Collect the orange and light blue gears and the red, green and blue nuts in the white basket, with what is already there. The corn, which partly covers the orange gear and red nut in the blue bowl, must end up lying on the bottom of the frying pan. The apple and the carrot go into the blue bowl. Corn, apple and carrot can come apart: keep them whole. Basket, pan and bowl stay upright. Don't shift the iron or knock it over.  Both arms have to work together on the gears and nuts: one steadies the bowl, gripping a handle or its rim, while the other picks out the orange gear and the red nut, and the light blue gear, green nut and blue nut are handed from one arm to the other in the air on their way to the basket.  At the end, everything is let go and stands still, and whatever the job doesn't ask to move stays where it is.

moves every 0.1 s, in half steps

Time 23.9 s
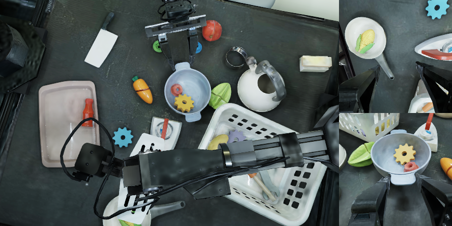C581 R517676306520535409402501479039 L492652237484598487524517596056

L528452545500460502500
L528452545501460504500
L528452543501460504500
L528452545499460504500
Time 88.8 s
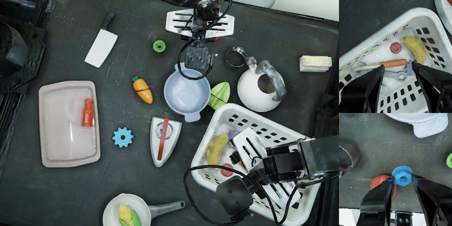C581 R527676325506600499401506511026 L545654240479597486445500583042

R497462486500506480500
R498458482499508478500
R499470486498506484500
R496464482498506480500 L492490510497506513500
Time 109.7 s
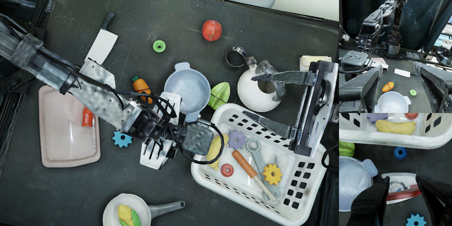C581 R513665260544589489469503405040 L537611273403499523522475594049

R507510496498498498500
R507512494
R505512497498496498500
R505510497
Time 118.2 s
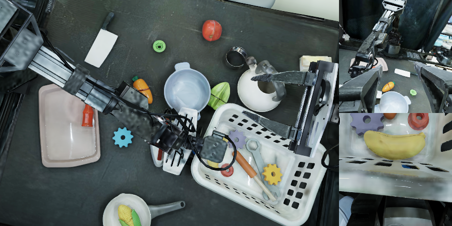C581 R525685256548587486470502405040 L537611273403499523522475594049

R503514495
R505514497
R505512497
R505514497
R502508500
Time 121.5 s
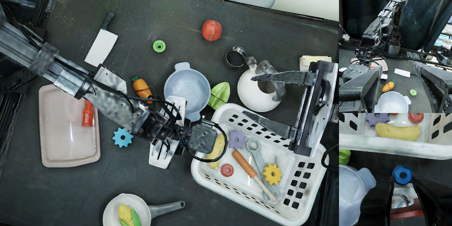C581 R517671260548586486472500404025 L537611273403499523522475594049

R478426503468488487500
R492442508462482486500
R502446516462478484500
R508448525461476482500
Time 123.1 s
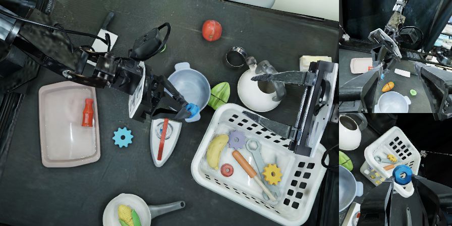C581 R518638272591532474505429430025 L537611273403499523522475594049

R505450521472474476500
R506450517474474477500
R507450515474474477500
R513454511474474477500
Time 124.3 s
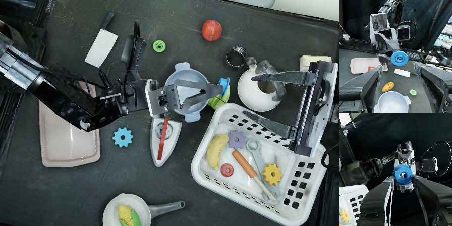C581 R530615277597488523495404472025 L537611273403499523522475594049

R511490487494492493500
R506496490
R504498489
R504498489
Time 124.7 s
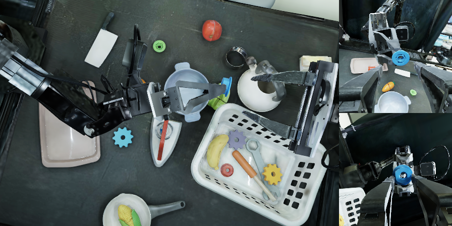C581 R531614277596487526494404474025 L537611273403499523522475594049

R504498489
R502498489
R500500492
R501500496
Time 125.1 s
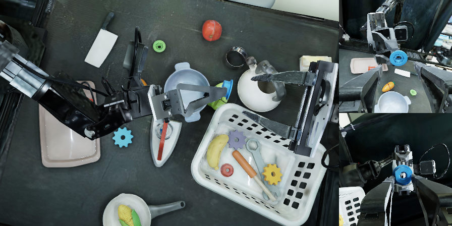C581 R531614276596487525494404473025 L537611273403499523522475594049

hold
hold
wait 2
L487504507
L475506510
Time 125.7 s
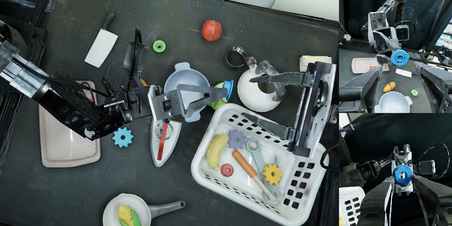C581 R531614275596486525493404473025 L537612273402499522521475594049

L476504513
L477496515
L478490513
L480488513
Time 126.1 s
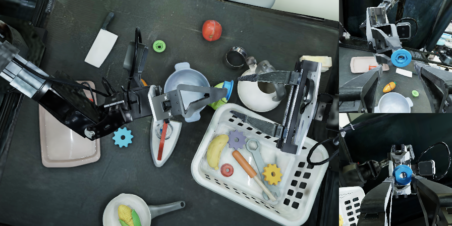C581 R531614275596486525493404473025 L533614274402501522521474594049

L482488512
L482484512
L482488512
L482486510
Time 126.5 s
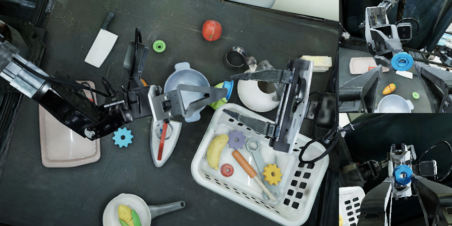C581 R531614275596486525493404473025 L530614275402501522521474594049

L488486511
L493486508
L498486509
L498488509
L498488509
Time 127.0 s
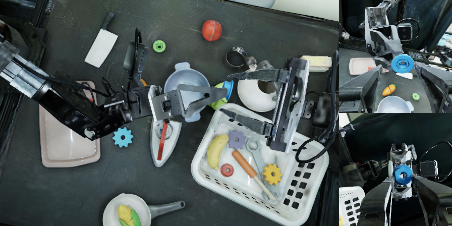C581 R531614275596486525493404473025 L529614275402501522521474594049

L498486509
L499490506
L501494504
L500498500
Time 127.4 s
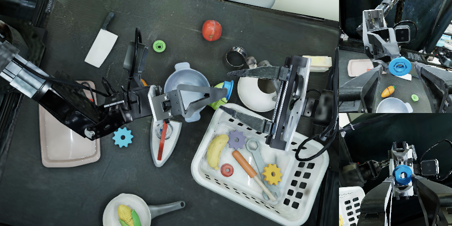C581 R531614275596486525493404473025 L528613276403500523522474594049

hold
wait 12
L500500500500500500495
L500500500500500500495
L500502500500500500494
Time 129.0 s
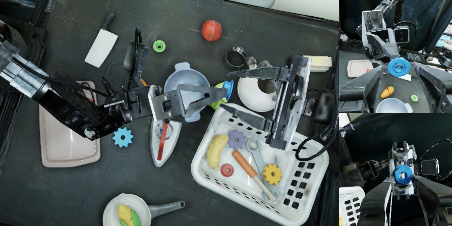C581 R531614275596486525493404473025 L528613276403499523522474594044

L500500500500500500494
L500500502500500500494
L500500500500500500494
L500502502500500498494
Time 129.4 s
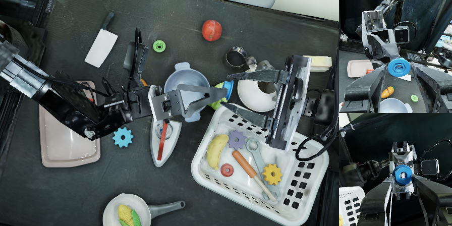C581 R531614275596486525493404473025 L528613276403499523522474594036

L500500500498500500494
L500500500498500500494
L500500500500500500494
L500502500500500500495
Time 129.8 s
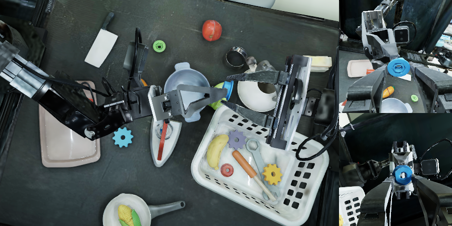C581 R531614275596486525493404473025 L528613276403499523522474594033

L500500500500500500495
L500500500500500500507
hold
hold
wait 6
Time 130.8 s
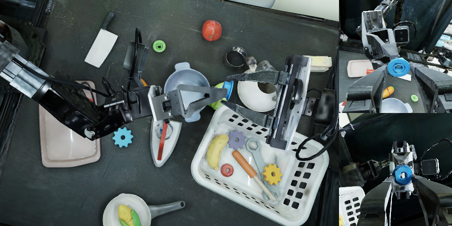C581 R531614275596486525493404473025 L528613276403499523522474594033

R500500500500500500523
R500500500500500500523
R500500500500500500513
hold
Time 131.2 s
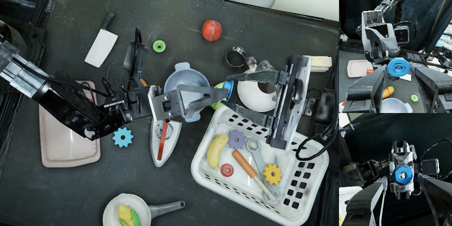C581 R531614275596486525493404473047 L528613276403499523522474594033

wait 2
R492504500502504502500 L509506496502498498500
R482510502503506505500 L519512494503498493500
R474516504504508507500 L528518490504496491500
R472518504504508507500 L532526489504494489500
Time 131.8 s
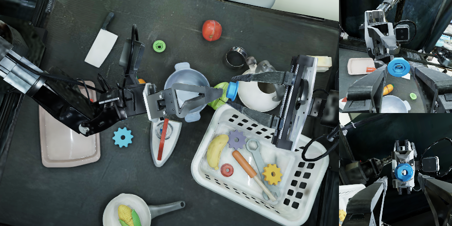C581 R529615276597488522495404471047 L531613276402501522521473594033

R472518504506508507500 L531528485504494489500
R480514500503506505500 L522524489504496491500
R487518505506508509500 L518530490503494487500
R488524511507510513500 L513538487504492483500
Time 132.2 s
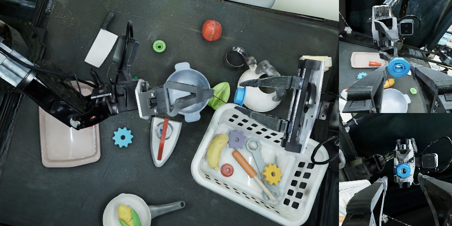C581 R526618276598492517497405468047 L535616273402506518516470594033

R489528515509512514500 L516544488508492480500
R492530526512510516500 L516546490508492480500
R495526522509506512500 L513536495507496484500
R495526524509506512500 L513536495507496484500
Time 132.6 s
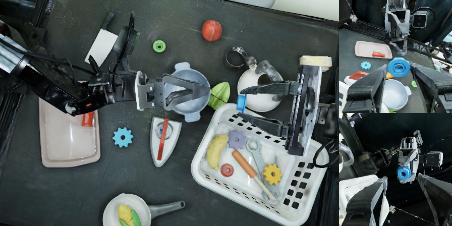C581 R524621278599498511502407464047 L536621272402514515509464593033

R491530523512510516500 L515542493506494482500
R490532527512510518500 L516544490506492480500
R490536531512510518500 L518544490508492480500
R493530522509506512500 L516536497505494485500
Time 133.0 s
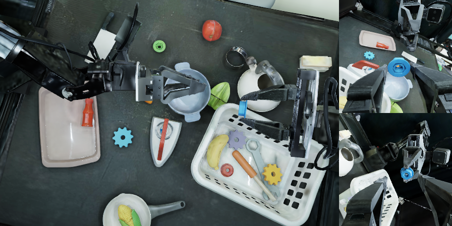C581 R523625281600506504507410458047 L538626270403522511502460592033

R493530522509506512500 L513534495505494485500
R490530521509508514500 L515538495506494482500
R489534525510510518500 L517542494506494480500
R490536529510508518500 L517544492506494480500
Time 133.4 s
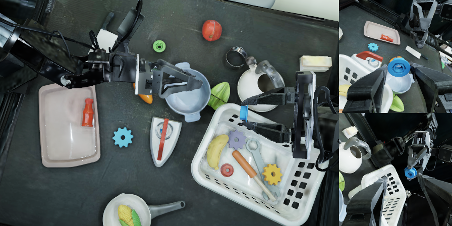C581 R521629284599513499511413452047 L540630268405530508494457590033

R493530524509506514500 L514536497505496485500
R491532523509506514500 L513536495504496483500
R489536523510506516500 L515538495504494481500
R490538527510508518500 L517540492506494480500
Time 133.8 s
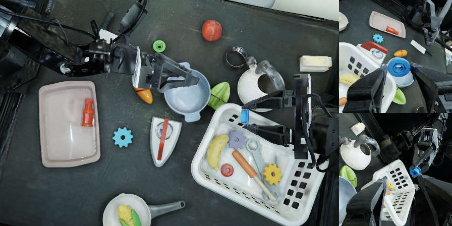C581 R520633287598521495516417447047 L542635267408538505487455589033

R490538529510508518500 L517538494506494480500
R491532525507506515500 L513530495505496485500
R489534523508504517500 L513532495506496482500
R489536523508506519500 L513532495506494482500
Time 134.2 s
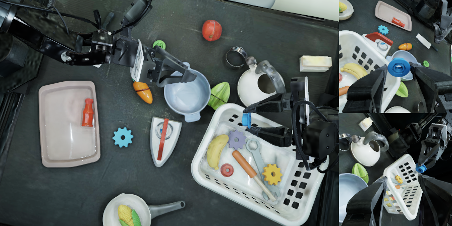C581 R519637290595530492520422441047 L544640266411546504480455587033

R488538527508506519500 L513530493508492482500
R486538530508506519500 L510530492506490482500
R489534525506504517500 L508522492505492485500
R489534523508504517500 L507522492503494485500
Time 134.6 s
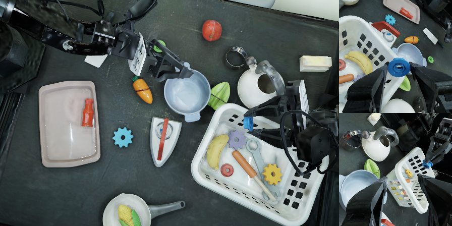C581 R517641294592539490524427436047 L546644265416554502472453584033

R489536525508504519500 L508522492503494485500
R488536527508506519500 L510526490504492483500
R490534529508506519500 L510524488504490483500
R493524524507504513500 L506518490503492487500
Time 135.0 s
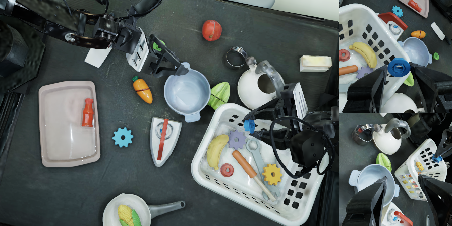C581 R515647297587549488528433431047 L548648264421562500464454581033

R495522522507504515500 L506520490503492487500
R495522522508506517500 L508522490503490485500
R495526524510502518500 L510524488504488481500
R498520519505500513500 L506516490503494487500
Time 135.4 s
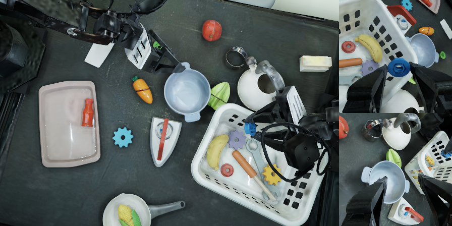C581 R513650300582557489532441426047 L549652263427568498457456578033

R501512512501498506500 L503508495501498494500
R502508508 L501502496
R503508505 L501502496
R504510507 L499502496
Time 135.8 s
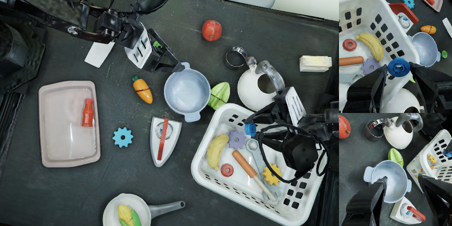C581 R513650300581558489532441426047 L549652263428569498456456578033

R503510505
R503506505
R503502503
hold
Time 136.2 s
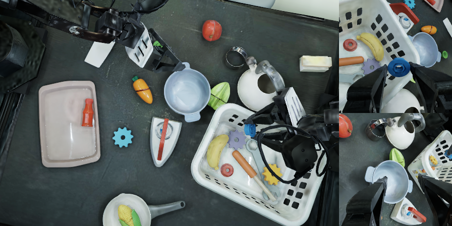C581 R513651301581558490533441426047 L549653263428570498455456578033

hold
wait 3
R497508507504502507500 L506510499503496493500
R493518516507502515500 L509518496505492485500
R488524521509502521500 L511522493504490481500
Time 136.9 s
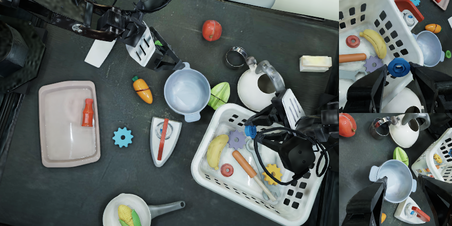C581 R512653303577563491536445424047 L550655262432574497450458576033

R488526521509502521500 L509520494504490483500
R488526519509502523500 L509520494504490483500
R488526519509504523500 L510520492504490483500
R486528521509504523500 L511522493506488480500
